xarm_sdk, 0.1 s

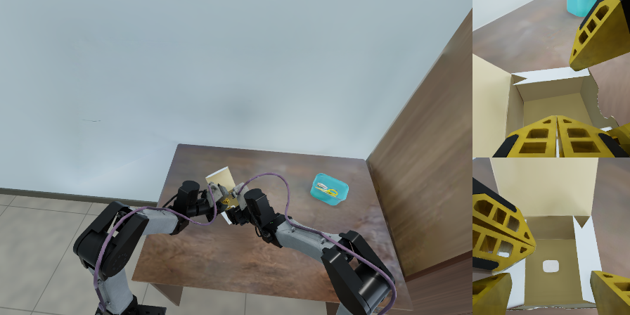R 372 9 83, 61 50 -62, 65 -76 2, 64. L 383 52 75, 48 -78 -41, -85 -52 0, 0. Camera -46 0 864, 64 3 -77, 8 -100 3
right.set_servo_cartesian([372.2, 9.3, 82.9, 177.8, -52.0, 42.3])
right.set_gripper_position(573)
left.set_servo_cartesian([383.4, 52.5, 74.7, 180.0, -65.5, -58.4])
left.set_gripper_position(0)

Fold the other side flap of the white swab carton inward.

right.set_servo_cartesian([368.5, 10.7, 79.4, 179.9, -52.4, 40.7])
right.set_gripper_position(567)
left.set_servo_cartesian([380.6, 54.6, 68.0, 178.7, -64.0, -57.3])
